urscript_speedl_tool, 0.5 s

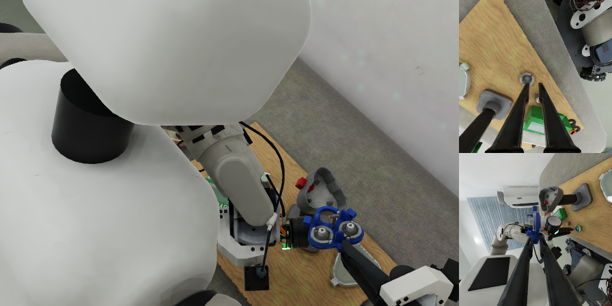R 144 606 267, -41 26 87, 6 96 -26, 7. L 33 772 326, 1 99 -14, -100 1 -3, 11. Camera 819, 0 83 56, 100 0 0

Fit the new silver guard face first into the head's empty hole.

speedl(in_tool([0.000, 0.000, 0.000, 0.00, 0.00, 0.00]), a=5) # right
rq_move(255) # right
speedl(in_tool([0.000, -0.005, 0.014, -0.01, -0.01, 0.05]), a=5) # left
rq_move(199) # left
